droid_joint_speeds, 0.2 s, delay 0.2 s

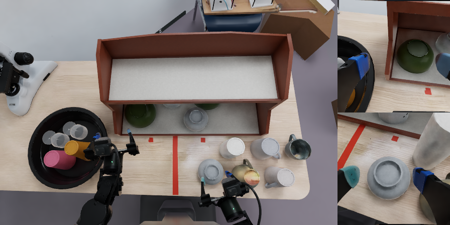R joints -50 27 -15 104 6 -7 17, 132 -123 101, 77 21 -60, 27 -96 1, 78. L joints 20 -32 13 111 -25 26 6, 277 223 184, 90 13 -41, 15 -99 0, 92. Camera 150 -3 850, 28 5 -96, 0 -100 -6

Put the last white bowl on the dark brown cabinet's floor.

[-0.02, 0.00, 0.01, -0.04, 0.01, 0.02, 0.05, 0.16, 0.00, 0.00, 0.00, 0.00, 0.00, 0.00, 0.00, 0.00]
